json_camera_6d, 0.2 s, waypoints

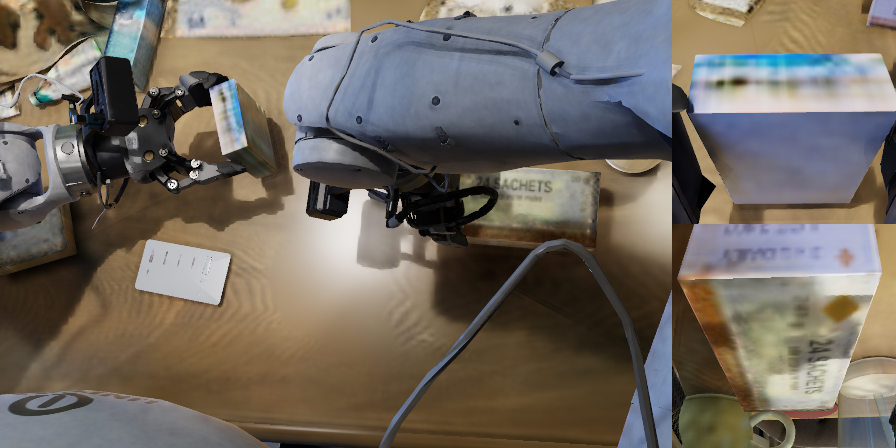R 127 -31 797, 46 21 86, 12 -98 17, 100. L -108 -102 839, 98 -22 1, 22 95 -23, 83. Camera 851, -21 -20 -96
{"right": {"position": [0.127, -0.031, 0.797], "rotation": [-0.881, -0.024, 0.472, 0.119, -0.978, 0.173], "gripper": 0.100}, "left": {"position": [-0.108, -0.102, 0.839], "rotation": [-0.046, -0.229, -0.972, 0.217, 0.948, -0.234], "gripper": 0.083}}

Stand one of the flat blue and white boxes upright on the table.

{"right": {"position": [0.138, -0.023, 0.815], "rotation": [-0.880, -0.030, 0.474, 0.126, -0.977, 0.171], "gripper": 0.090}, "left": {"position": [-0.107, -0.097, 0.850], "rotation": [-0.041, -0.234, -0.971, 0.212, 0.948, -0.237], "gripper": 0.078}}
